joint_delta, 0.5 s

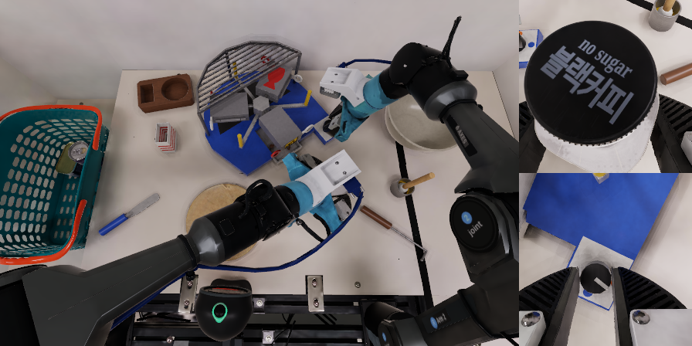R joints 1 119 -93 17 61 -67, 447 -204 49, 15 26 -95, 89 -46 1, 26. L joints -60 113 -77 -2 15 2, 280 -177 85, 37 -60 -70, -85 -52 0, 71. Camera 145 -25 588, 30 0 -95, 1 -100 0

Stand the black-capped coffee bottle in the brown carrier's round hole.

R504500517492479699493 L504451483522569472459
